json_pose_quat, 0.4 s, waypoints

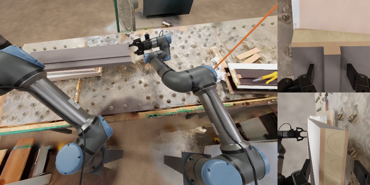R 781 160 104, -21 96 -20, -3 -21 -98, 70. L 545 908 150, -7 -2 -100, 98 18 -7, 55. Camera 58 -4 766, 45 8 -89, 10 -99 -4
{"right": {"position": [0.781, 0.160, 0.104], "rotation": [0.625, -0.774, -0.054, 0.090], "gripper": 0.070}, "left": {"position": [0.545, 0.908, 0.150], "rotation": [0.021, -0.638, -0.769, 0.029], "gripper": 0.055}}

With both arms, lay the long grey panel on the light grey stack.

{"right": {"position": [0.779, 0.093, 0.123], "rotation": [0.595, -0.797, -0.060, 0.084]}, "left": {"position": [0.540, 0.897, 0.226], "rotation": [0.021, -0.638, -0.769, 0.028]}}
